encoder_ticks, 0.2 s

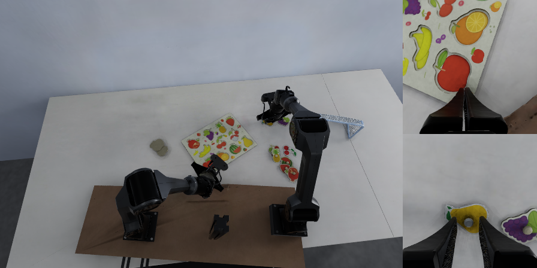R joints -2 129 -89 5 46 -16, 452 -305 22, 12 3 -99, 18 -98 -1, 26. L joints -64 105 -46 53 31 -71, 198 8 19, 46 -9 -88, -64 -72 -27, 0. Camera -98 40 976, 46 -1 -89, -3 -100 -1
2021,3513,1038,2107,2576,1862,26,1325,3241,1527,2648,2404,1240,0

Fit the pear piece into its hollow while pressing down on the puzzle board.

2021,3519,1043,2107,2559,1861,26,1328,3255,1541,2638,2399,1246,0
